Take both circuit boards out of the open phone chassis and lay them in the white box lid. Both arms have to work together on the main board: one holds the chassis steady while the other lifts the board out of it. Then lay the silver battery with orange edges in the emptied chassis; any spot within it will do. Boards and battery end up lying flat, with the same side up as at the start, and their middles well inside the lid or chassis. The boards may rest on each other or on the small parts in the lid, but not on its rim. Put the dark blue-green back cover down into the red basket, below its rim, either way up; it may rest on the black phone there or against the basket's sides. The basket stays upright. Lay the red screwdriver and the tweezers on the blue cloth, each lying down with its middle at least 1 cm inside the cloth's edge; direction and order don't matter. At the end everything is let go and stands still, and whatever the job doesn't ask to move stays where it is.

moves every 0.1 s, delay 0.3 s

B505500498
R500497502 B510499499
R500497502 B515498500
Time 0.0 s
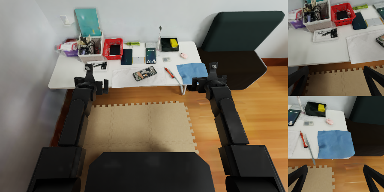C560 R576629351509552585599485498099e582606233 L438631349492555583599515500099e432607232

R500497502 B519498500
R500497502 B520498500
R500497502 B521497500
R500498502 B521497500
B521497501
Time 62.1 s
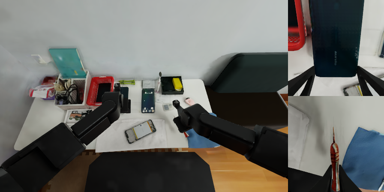C560 R547656294500600500591500541012e608584256 L468652317499598518600500504074e418595254

R535503496 L464485525504498501500
R532510492 L464487526503498500500
R532512492 L463489524503498501500
R526512494498502498500 L464491523503498502500
R515510497 L471492520503499501500
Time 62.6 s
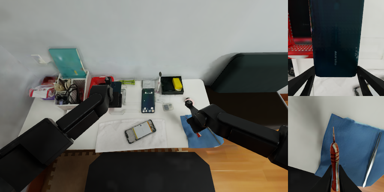C560 R561657294498600502590501544012e619577252 L455648323501598519600499503074e409590255

R505509496 L475491519503498501500
R503508495 L478490517503498501500
R500508495 L482489517504499501500
R499506495 L486489515503500500500
R500504495 L490491513e494491507
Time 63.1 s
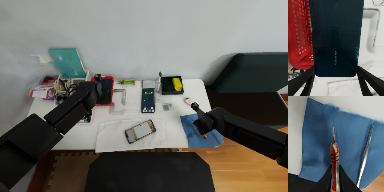C560 R569661293501600502590498543012e621575251 L443650328499598519600500505074e405586255

R500502495 L491493513504499501500
R500502495 L492494512503500502500
R500502495 L495497509
R500502495 L496498510
R500502496 L499494510
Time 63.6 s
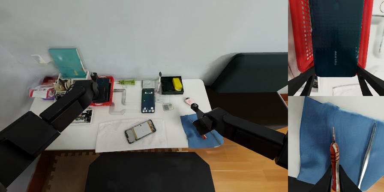C560 R569662294501600502590499543012e620576250 L439651330499598520600499506074e403585255

R500501498 L500491509
L501489510503501500500
L501489510503501500500
L501489509503501500500
L502492507
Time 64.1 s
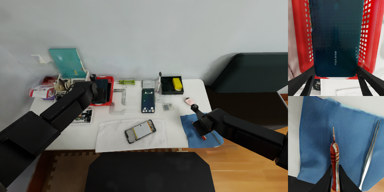C560 R569663293500600500591499542012e620576250 L437653330498598520600501506074e403585256

L502495504
L501497502
L501497502
L500498501
hold
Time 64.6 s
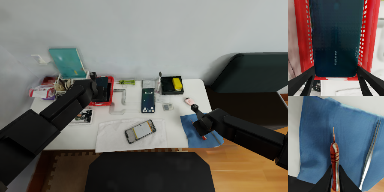C560 R569663293500600500591500542012e620576250 L438651332498598522600500506074e403584256

hold
hold
R500499500500500500516 L499501497499499500500
R500499500500500500516 L498502493498499500500
R500499500500500500511 L499509491496499500500
L498517489494499500500
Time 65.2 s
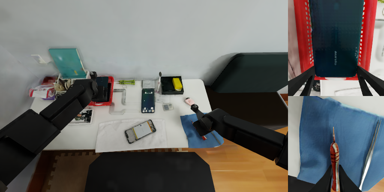C560 R569663293500600500591500542015e620576250 L438651332499597522600500506074e403584257

R500491500 L499524491494499500500
R500482500 L498527494495499500500
R498473501501500501539 L503521497497499499500
R501469504502500501539 L504513498
R501470507502499501525 L503508499
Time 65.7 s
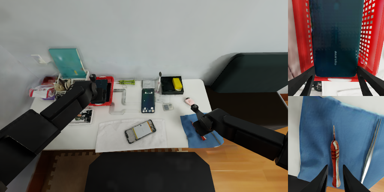C560 R568661292500600499591500542026e621575250 L436656330498598517600501506074e404585257

R500475507502499501505 L503506499
R500479507 L504506499
R501482509 L504505499
R501484509503500500536 L504504499
R501484510503500500536 L505503499
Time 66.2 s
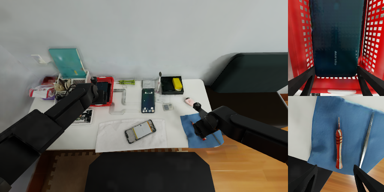C560 R568652289500600497590501543064e624572249 L436659330498599517600501507074e405585257

R501484510503500500523 L504503499
R503484511503501500505 L505503499
R503484510 L504503499
R502485510 L502502499
R502488509
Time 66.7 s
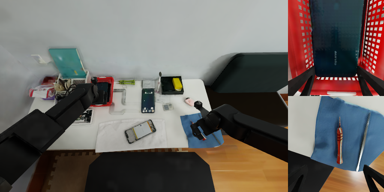C560 R568648289500600497591501542099e625571249 L436660330499599516600500507074e406586257

R501490510
R502492509
R502492509
R502492509
R503492509
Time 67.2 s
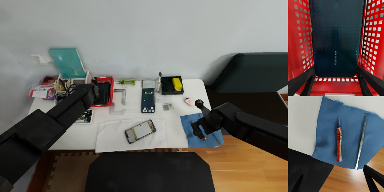C560 R568647289499600498591501542099e626570249 L437660330499599516600500507074e406586258

R502494507
R501497503
hold
hold
hold
hold
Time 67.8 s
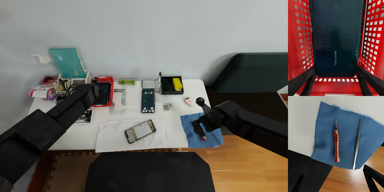C560 R568645292500600500591501542099e626569249 L437660330499599516600500507074e406586258

hold
L500500500500500500514
L500500500500500500510
L500500500500500500506
hold
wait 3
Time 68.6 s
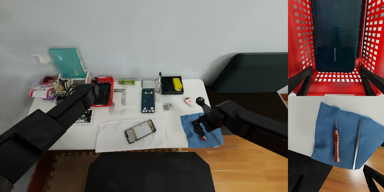C560 R568645292500600500591501542099e626569249 L437660330499599516600500507084e406586258

hold
L499493503
L499487507
L499479508
L499472508
L499457506
L495445505503501501500
L495440497505502502511
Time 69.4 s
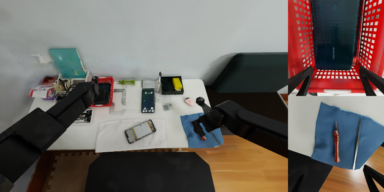C560 R568645292500600500591501542099e626569249 L439656330500599513600499507084e405584258

L498444485505502501511
L500461479503502500512
L500477479502502500507e480484491
L499493484e487489495
L496496492500502502500
